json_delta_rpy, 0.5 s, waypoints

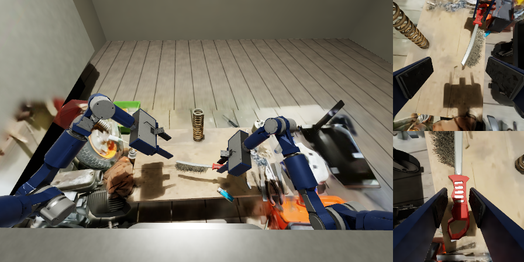R 496 -108 128, 6 42 -91, 99 -12 1, 34. L 537 115 215, 9 -56 -82, -98 -18 2, 86. Base. Camera 118 -2 781, 67 0 -74, 1 -100 0

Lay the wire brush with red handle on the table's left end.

{"right": {"position": {"x": 0.1, "y": -0.1, "z": 0.0}, "rotation": {"roll": 0.0, "pitch": 0.0, "yaw": -0.1}, "grip": 0.00}, "left": {"position": {"x": -31.5, "y": -84.1, "z": -32.3}, "rotation": {"roll": 4.3, "pitch": -0.6, "yaw": -16.9}}, "base": {"forward": 0.0, "left": 0.0, "turn_left": -0.1}}
